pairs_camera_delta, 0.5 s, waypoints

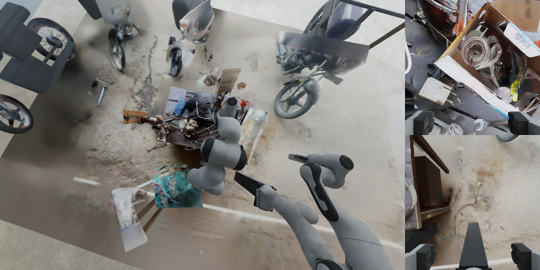R 691 184 823, -1 19 98, 96 28 -4, 78. L 245 -194 1056, 14 13 98, 95 -29 -10, 73. Camera 1144, 0 -17 -99

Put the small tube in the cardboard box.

L: position x=-174 y=+103 z=-4 rotation rx=+3.3 ry=+1.4 rz=+7.9 grip=+2
